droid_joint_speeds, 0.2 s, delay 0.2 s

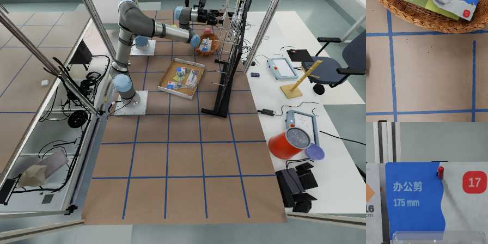R joints 118 -60 86 -207 -130 1, 705 -49 483, 97 -23 0, -23 -97 -1, 82. L joints -74 -84 -94 -92 90 16, 469 371 354, 0 0 -100, 0 -100 0, 87. Camera 433 -1113 997, -1 48 -87, 100 -1 -1

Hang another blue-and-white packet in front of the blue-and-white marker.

[-0.02, 0.05, -0.10, 0.04, -0.03, 0.00, 0.53, 0.00, 0.00, 0.00, 0.00, 0.00, 0.00, 0.00]
